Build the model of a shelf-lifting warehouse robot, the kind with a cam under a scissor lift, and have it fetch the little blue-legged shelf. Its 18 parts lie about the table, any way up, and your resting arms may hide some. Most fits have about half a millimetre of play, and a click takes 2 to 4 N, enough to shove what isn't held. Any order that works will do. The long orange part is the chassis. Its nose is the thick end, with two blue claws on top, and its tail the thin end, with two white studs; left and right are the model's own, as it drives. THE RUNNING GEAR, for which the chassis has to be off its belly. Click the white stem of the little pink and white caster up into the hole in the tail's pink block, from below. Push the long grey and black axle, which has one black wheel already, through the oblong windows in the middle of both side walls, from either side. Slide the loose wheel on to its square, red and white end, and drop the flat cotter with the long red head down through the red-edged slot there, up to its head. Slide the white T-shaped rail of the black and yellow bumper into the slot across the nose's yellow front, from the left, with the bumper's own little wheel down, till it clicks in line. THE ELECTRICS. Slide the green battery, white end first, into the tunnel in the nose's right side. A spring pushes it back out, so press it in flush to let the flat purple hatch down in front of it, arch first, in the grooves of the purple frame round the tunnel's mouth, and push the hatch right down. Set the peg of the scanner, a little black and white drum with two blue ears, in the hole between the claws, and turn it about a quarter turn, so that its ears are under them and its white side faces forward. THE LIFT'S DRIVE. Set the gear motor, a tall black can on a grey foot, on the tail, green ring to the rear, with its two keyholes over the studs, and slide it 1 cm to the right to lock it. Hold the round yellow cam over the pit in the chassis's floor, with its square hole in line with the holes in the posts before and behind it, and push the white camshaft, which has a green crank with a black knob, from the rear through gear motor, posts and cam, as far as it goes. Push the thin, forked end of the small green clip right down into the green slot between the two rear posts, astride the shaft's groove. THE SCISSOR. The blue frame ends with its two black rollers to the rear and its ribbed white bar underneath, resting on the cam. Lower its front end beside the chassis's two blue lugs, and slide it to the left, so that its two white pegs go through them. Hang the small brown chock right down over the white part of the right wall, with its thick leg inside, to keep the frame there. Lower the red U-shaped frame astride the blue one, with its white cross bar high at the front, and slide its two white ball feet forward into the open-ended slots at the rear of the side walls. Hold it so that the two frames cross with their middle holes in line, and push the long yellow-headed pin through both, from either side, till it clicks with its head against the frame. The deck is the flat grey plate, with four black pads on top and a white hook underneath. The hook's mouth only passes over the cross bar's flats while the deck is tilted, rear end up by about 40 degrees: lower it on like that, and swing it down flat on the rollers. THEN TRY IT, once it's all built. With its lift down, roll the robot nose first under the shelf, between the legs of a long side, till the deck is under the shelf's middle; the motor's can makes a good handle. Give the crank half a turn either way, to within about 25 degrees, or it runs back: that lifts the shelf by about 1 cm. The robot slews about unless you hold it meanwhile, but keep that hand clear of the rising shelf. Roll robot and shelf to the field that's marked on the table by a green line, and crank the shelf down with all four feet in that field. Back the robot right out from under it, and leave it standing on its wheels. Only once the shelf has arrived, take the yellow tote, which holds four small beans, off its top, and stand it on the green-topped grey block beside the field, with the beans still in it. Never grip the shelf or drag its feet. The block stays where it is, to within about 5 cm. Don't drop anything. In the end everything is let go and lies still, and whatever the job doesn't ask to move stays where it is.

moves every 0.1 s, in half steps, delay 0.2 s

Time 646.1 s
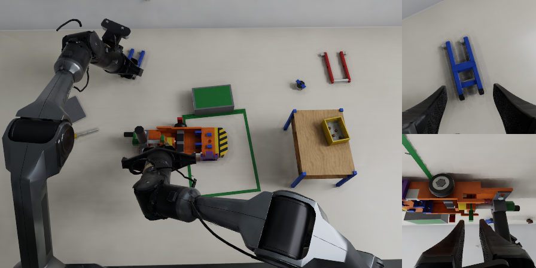C566 R475693329496570571400500495021 L446701393521590539590497457065

L497504508502472504500
L497502508502476504495
L494504506501480503495
L493504503500488504500
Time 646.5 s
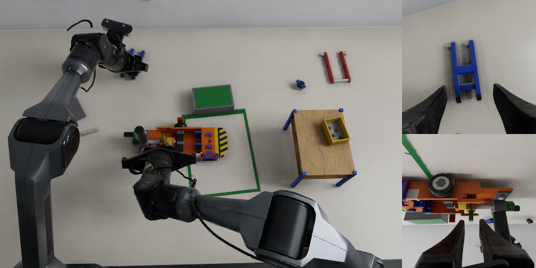C566 R475693329496570571400500495021 L447701394515590542596498471064

L493502503501494503500
L493500503
L493500503
L493500503
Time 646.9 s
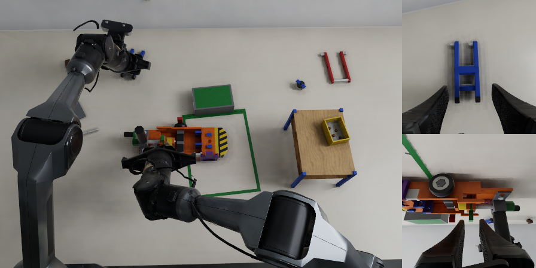C566 R475693329496570571400500495021 L448701395512590542598498478061

L493500503
L494500501
L494500501
L497500501
hold
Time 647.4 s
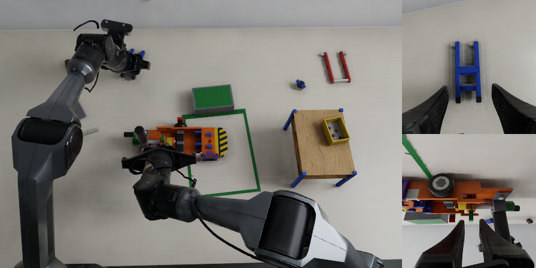C566 R475693329496570571400500495021 L447701395511590542598499478061

hold
L500512507502500504500
L501524510
L503526511
L505524510
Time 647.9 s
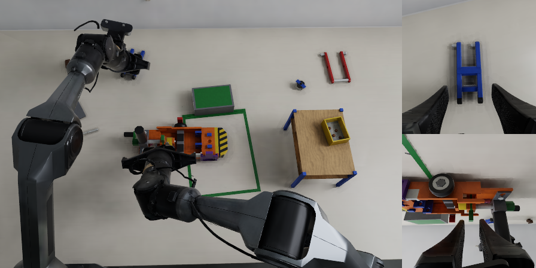C566 R475693329496570571400500495021 L447702395510590543598500478061

L505518510
L507514511
L505514510
L506510509
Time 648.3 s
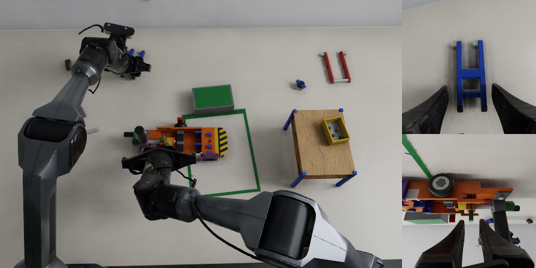C566 R475693329496570571400500495021 L446706397509590543598501478061

L505510508
L507510507
L507506504
L505504503
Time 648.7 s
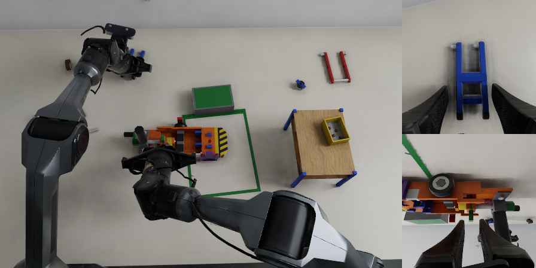C566 R475693329496570571400500495021 L447708398509590543598501478061

L504500500502500501460
L504498500502500501460
L504498500502500501460
L504500498500500500460
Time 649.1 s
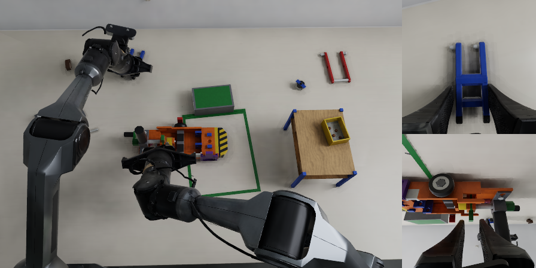C566 R475693329496570571400500495021 L447709399509590544598501478044

L504500498500500500460
L503500499500500500460
hold
hold
